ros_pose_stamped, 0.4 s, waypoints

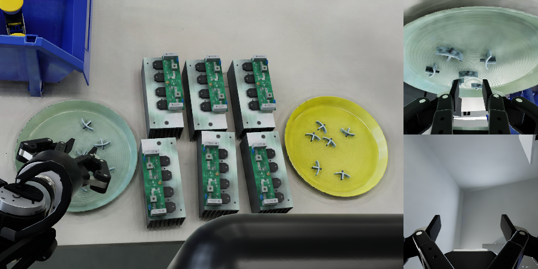R 593 -209 350, 81 54 24, 3 37 -93, 88. L 323 228 31, 62 -26 -74, 39 92 1, 35. Camera -4 201 850, 39 -18 -90, -6 -98 17
right_pose: {position: {x: 0.5926, y: -0.2094, z: 0.3499}, orientation: {x: -0.494, y: 0.367, z: -0.266, w: 0.742}}
right_gripper: {position: 0.0880}
left_pose: {position: {x: 0.3231, y: 0.2276, z: 0.0314}, orientation: {x: 0.187, y: 0.914, z: -0.069, w: 0.352}}
left_gripper: {position: 0.0347}

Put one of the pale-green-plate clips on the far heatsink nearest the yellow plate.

left_pose: {position: {x: 0.3255, y: 0.2245, z: 0.0147}, orientation: {x: 0.187, y: 0.914, z: -0.072, w: 0.354}}
left_gripper: {position: 0.0334}
